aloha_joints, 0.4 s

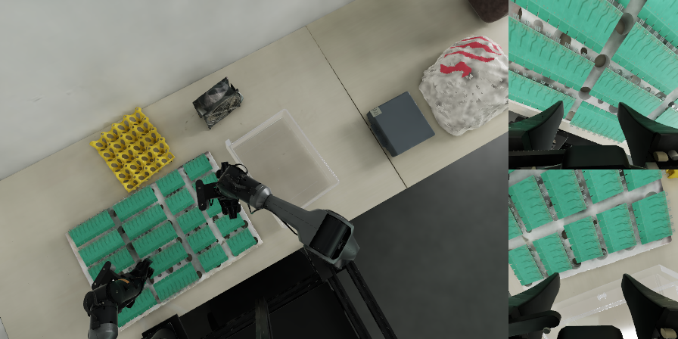R joints 31 103 -76 8 62 -44, 300 -90 131, 1 13 -99, 94 -33 -4, 82. L joints -6 80 -38 -5 55 -33, 194 260 100, -4 -6 -100, 50 -87 3, 72. Camera 194 -121 1111, 13 -8 -99, -48 -88 0
[-0.108, 1.394, -0.665, -0.083, 0.961, -0.583, 0.72, 0.537, 1.799, -1.329, 0.143, 1.084, -0.769, 0.83]

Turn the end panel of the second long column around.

[-0.341, 1.368, -0.580, -0.146, 0.891, -1.465, 0.71, 0.196, 1.589, -1.082, 0.178, 1.051, -0.955, 0.83]
